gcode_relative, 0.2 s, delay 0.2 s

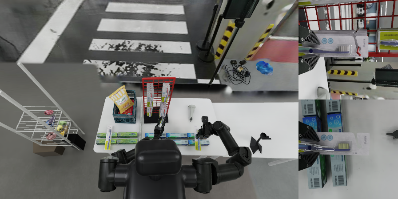R 368 -420 105, 9 0 -100, -9 -100 0, 21. L 529 -99 162, 94 -32 -11, -32 -95 1, 21. Camera -89 33 1429, 54 0 -84, 1 -100 1

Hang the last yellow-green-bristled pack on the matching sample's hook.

T1 G91 G1 X0.2 Y0.3 Z0.3 A0.0 B0.0 C0.0 S14.3
T2 G91 G1 X0.2 Y-0.1 Z0.3 A0.0 B0.0 C0.0 S13.4
